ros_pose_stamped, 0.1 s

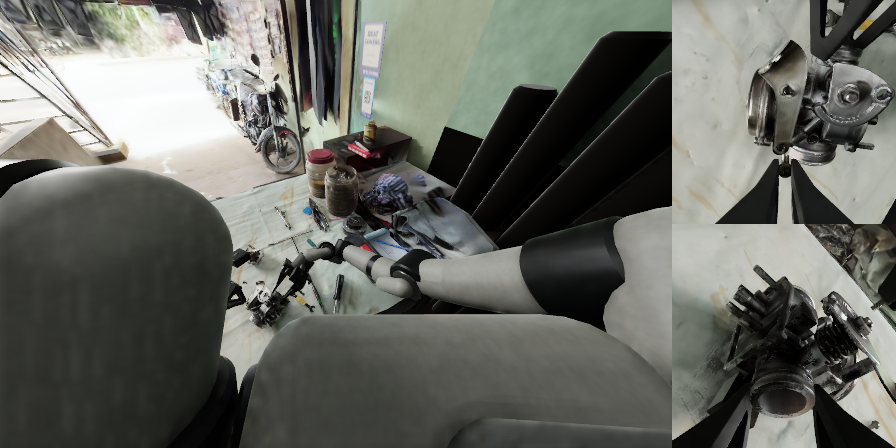R 314 226 56, -64 62 -45, 34 76 55, 35. L 271 311 110, 14 -30 -94, -49 -85 20, 7. Base. Camera 63 58 617, 70 -1 -72, 0 -100 1
right_pose: {position: {x: 0.3141, y: 0.2259, z: 0.0564}, orientation: {x: -0.039, y: -0.852, z: -0.343, w: 0.395}}
right_gripper: {position: 0.0354}
left_pose: {position: {x: 0.2707, y: 0.3113, z: 0.1098}, orientation: {x: 0.955, y: -0.243, z: 0.107, w: 0.131}}
left_gripper: {position: 0.0069}
base: {forward: 0.0000, left: 0.0000, turn_left: 0.000}

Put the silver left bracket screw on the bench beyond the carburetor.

right_pose: {position: {x: 0.3140, y: 0.2260, z: 0.0564}, orientation: {x: -0.040, y: -0.852, z: -0.343, w: 0.395}}
right_gripper: {position: 0.0266}
left_pose: {position: {x: 0.2693, y: 0.3130, z: 0.1095}, orientation: {x: 0.956, y: -0.244, z: 0.105, w: 0.129}}
left_gripper: {position: 0.0000}
